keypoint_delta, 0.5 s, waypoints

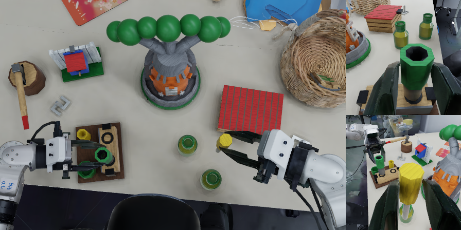R 95 658 112, -90 26 35, 37 1 93, 23. L -150 799 110, 96 26 6, 7 1 -100, 30. Camera 917, 0 97 24, 100 0 0

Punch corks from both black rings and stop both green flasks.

R536471476512500534505499504 L501501500499498513501498486
